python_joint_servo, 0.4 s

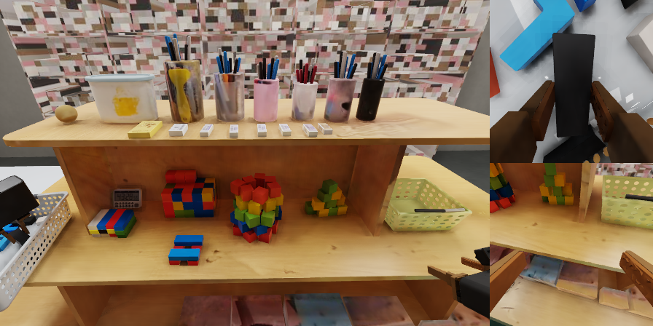R joints 138 -69 62 149 17 -108 -146, 437 -375 110, 85 24 -47, 26 -96 0, 72. L joints -67 44 79 -91 -122 53 -78, 582 617 36, 18 7 -98, 89 -44 13, 24. Base. Camera 132 -3 482, 89 3 -46, 3 -100 -1
right.servo_j([2.404, -1.199, 1.077, 2.596, 0.301, -1.886, -2.541])
right.gripper.move(0.072)
left.servo_j([-1.164, 0.770, 1.375, -1.594, -2.135, 0.932, -1.359])
left.gripper.move(0.024)
base.move(0.000, 0.000, 0.000)

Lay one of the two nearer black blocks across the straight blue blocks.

left.servo_j([-1.247, 0.807, 1.328, -1.552, -2.197, 1.069, -1.337])
left.gripper.move(0.019)
